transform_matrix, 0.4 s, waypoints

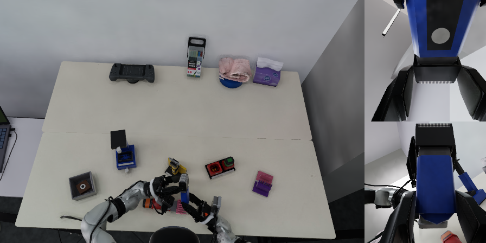R 234 -21 144, 44 77 47, 84 -16 -52, 40. L 274 -4 203, 11 -90 42, 84 -15 -52, 45. Camera 26 -6 1099, 47 1 -88, 4 -100 1
right matrix: 0.323 0.840 0.437 0.234 -0.623 -0.158 0.766 -0.021 0.712 -0.520 0.472 0.144; gripper: 0.040
left matrix: -0.532 0.840 0.108 0.274 -0.413 -0.146 -0.899 -0.004 -0.739 -0.523 0.425 0.203; gripper: 0.045

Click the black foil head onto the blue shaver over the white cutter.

right matrix: 0.325 0.839 0.436 0.234 -0.622 -0.157 0.767 -0.021 0.712 -0.520 0.471 0.144; gripper: 0.000
left matrix: -0.539 0.835 0.108 0.272 -0.411 -0.148 -0.900 -0.005 -0.735 -0.529 0.423 0.199; gripper: 0.000
